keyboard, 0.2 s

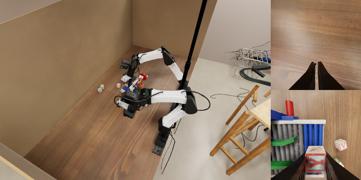R -72 939 987, -28 95 -12, -85 -19 50, 29. L -67 843 596, -48 87 15, 30 0 95, 4. Camera 1046, 0 72 70, 100 0 0

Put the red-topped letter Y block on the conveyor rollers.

R> f1 x29 L> x1
